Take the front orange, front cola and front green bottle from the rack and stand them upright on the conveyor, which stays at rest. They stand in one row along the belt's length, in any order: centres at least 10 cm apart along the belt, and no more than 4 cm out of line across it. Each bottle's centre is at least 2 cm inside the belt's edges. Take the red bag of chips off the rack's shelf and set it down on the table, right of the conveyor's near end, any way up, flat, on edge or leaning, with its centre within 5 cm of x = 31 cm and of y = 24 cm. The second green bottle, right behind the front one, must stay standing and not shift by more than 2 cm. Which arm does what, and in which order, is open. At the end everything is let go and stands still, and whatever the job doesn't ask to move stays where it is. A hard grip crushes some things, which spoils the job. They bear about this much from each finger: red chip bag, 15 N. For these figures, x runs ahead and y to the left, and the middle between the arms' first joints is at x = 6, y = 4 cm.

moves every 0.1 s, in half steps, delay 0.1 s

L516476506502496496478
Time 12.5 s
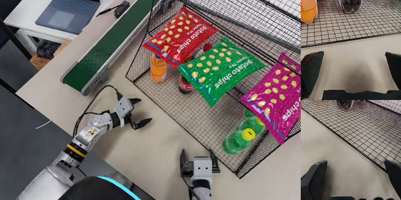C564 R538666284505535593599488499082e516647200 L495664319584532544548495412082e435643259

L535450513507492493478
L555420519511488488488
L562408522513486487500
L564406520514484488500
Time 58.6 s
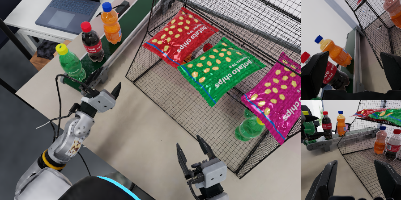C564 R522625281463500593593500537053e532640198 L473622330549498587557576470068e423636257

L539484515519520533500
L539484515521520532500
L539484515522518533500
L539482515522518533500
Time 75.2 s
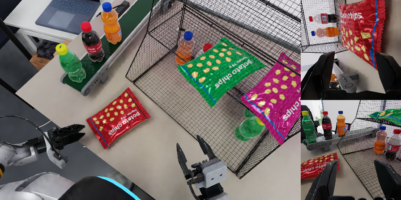C564 R522625281463500593593500537053e532640198 L446653296584531544473595486053e405610244

hold
hold
hold
hold
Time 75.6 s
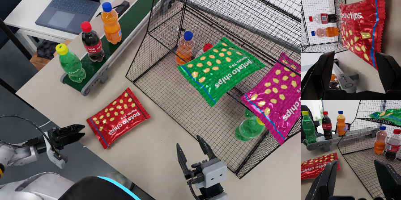C564 R522625281463500593593500537053e532640198 L446653296584531544473595486053e405610244

hold
hold
hold
hold
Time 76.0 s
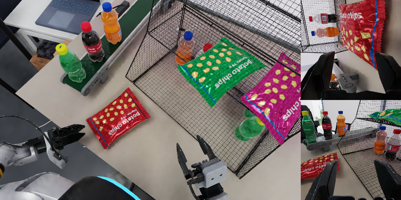C564 R522625281463500593593500537053e532640198 L446653296584531544473595486053e405610244

done
